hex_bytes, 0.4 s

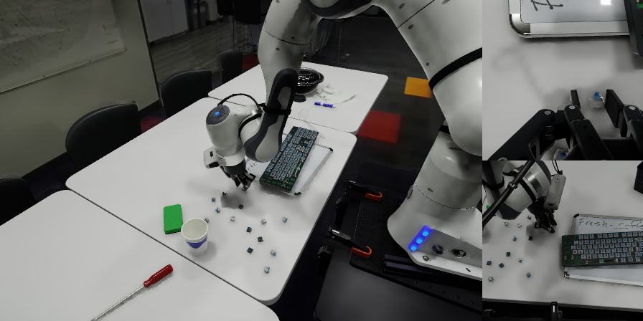R -10 666 732, 18 95 24, 79 0 -61, 34. Camera 689, -1 60 80, 100 2 0

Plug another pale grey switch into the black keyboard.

86780381580B4B07FD9E6
